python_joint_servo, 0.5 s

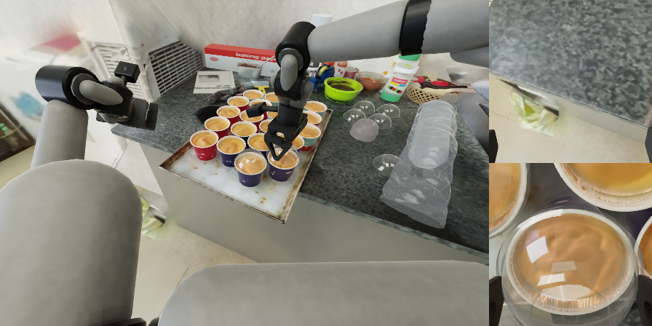R joints -97 22 -88 -83 78 69 -22, 470 -59 100, 0 0 -100, 84 -54 0, 77. L joints -10 37 24 -133 57 89 19, 546 342 151, 73 12 -67, -2 -98 -20, 89. Torso joints 557. Base. Camera 63 58 446, 71 -2 -70, -2 -100 1
right.servo_j([-1.693, 0.383, -1.528, -1.443, 1.365, 1.208, -0.386])
right.gripper.move(0.077)
left.servo_j([-0.172, 0.649, 0.413, -2.317, 0.995, 1.559, 0.338])
left.gripper.move(0.089)
torso.move(0.557)
base.move(0.000, 0.000, 0.000)

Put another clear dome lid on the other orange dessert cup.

right.servo_j([-1.685, 0.386, -1.539, -1.445, 1.368, 1.195, -0.360])
right.gripper.move(0.078)
